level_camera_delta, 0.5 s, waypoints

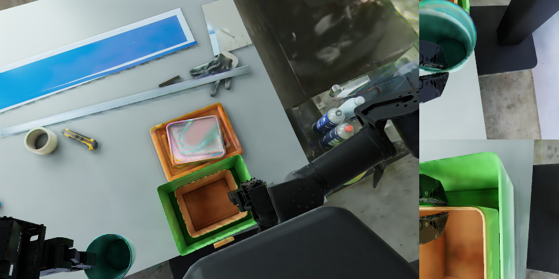R 89 885 81, -13 98 17, -92 -6 -38, 12. L -283 693 -103, 19 96 -22, -97 14 -21, 5. Camera 986, 0 96 28, 100 0 0

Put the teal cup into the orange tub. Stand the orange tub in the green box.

R502443499500500500501 L500500500500500500495
